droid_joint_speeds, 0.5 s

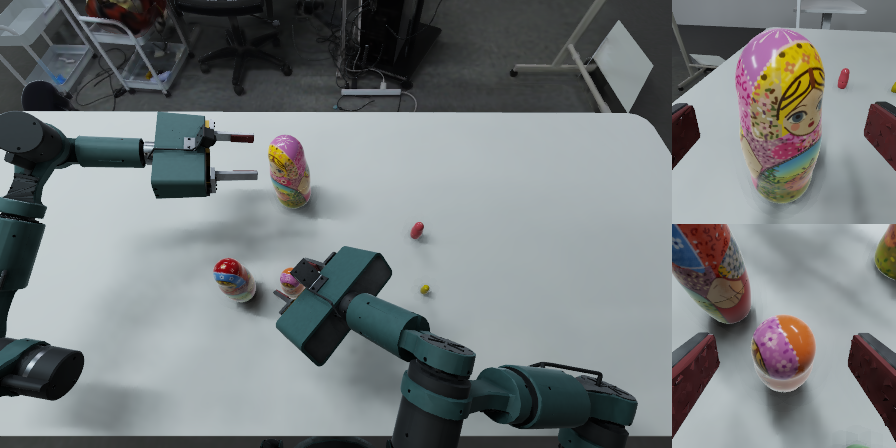R joints 150 -101 16 103 4 -79 -147, 516 62 95, 47 58 -67, 77 -63 0, 61. L joints -143 -87 102 -88 -75 75 62, 724 154 149, 19 -95 -26, -98 -20 1, 77. Base. Head 0 62. Camera 352 0 589, 47 0 -88, 0 -100 0

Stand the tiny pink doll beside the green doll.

[0.04, -0.03, 0.04, 0.17, 0.03, -0.21, -0.01, 0.31, 0.00, 0.00, 0.00, 0.00, 0.00, 0.00, 0.00, 0.13, 0.000, 0.000, 0.000, 0.00, 0.00]
